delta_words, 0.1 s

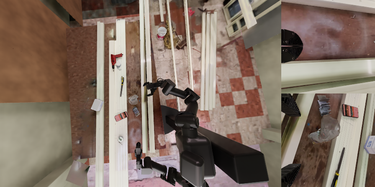R 45 1049 118, -62 75 -23, -32 2 95, 105. L -26 1151 -516, -1 94 34, 100 1 2, 0. Camera 1231, 0 100 8, 100 0 0

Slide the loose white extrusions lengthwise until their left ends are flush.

R right 55 down 81 away 113 tipaway 10 cw 12 tipright 19 L right 0
